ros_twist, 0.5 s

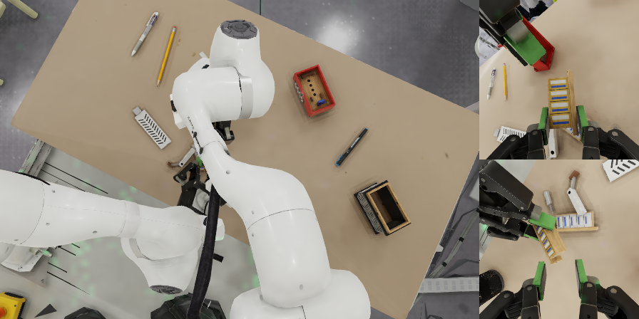R 423 -4 132, -44 -3 -90, 69 63 -36, 35. L 354 -3 77, 83 18 -52, -13 -85 -50, 33. Camera 275 -137 1181, 11 6 -99, 43 -90 0

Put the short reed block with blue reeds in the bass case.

right_twist: {linear: {x: 0.001, y: 0.000, z: 0.000}, angular: {x: 0.00, y: 0.00, z: 0.00}}
right_gripper: {position: 0.036}
left_twist: {linear: {x: 0.033, y: 0.018, z: 0.019}, angular: {x: 0.83, y: -0.12, z: -0.69}}
left_gripper: {position: 0.000}
